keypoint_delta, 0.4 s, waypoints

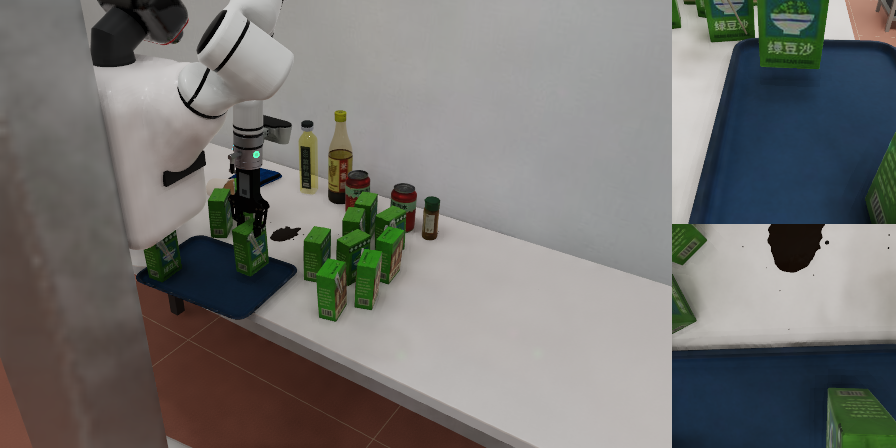R -179 662 1117, -5 100 -7, 84 0 -54, 34. L -365 772 1181, 63 69 -35, -49 0 -87, 0. Camera 788, 0 51 86, 100 0 0

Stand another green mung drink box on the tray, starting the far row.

R421501554513499490457502528 L500500500
